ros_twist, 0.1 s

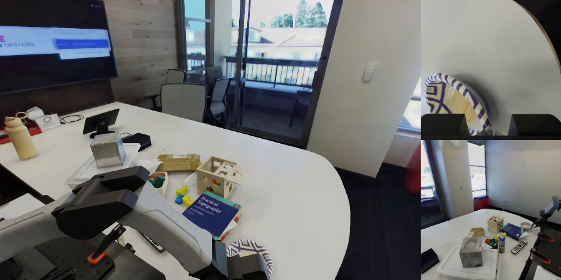R 324 -415 41, 49 -14 -86, -81 30 -50, 11. Camera -14 -529 654, 79 43 -44, 48 -88 0

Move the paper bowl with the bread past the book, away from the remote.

twist: {linear: {x: 0.000, y: 0.000, z: 0.000}, angular: {x: 0.00, y: 0.00, z: 0.00}}
gripper: {position: 0.009}
